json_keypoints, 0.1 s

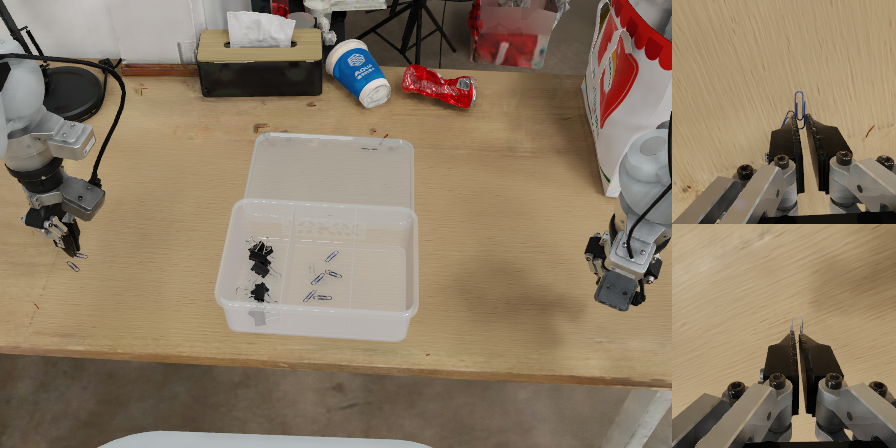R 614 -385 51, 23 -11 -97, 44 90 0, 6. L 642 377 61, 0 0 -100, -97 23 0, 6. Camera 8 -15 865, 66 1 -75, 4 -100 1
{"right": {"points": [586.2, -371.8, 167.2, 608.4, -396.9, 51.2, 619.9, -373.1, 51.3]}, "left": {"points": [641.2, 376.2, 180.8, 629.2, 379.7, 60.8, 654.3, 373.8, 60.8]}}

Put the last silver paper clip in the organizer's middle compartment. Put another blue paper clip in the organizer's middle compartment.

{"right": {"points": [585.6, -366.6, 169.0, 609.7, -388.4, 53.0, 618.9, -370.7, 53.3]}, "left": {"points": [638.0, 341.9, 192.5, 630.1, 344.9, 72.4, 649.4, 339.9, 72.7]}}
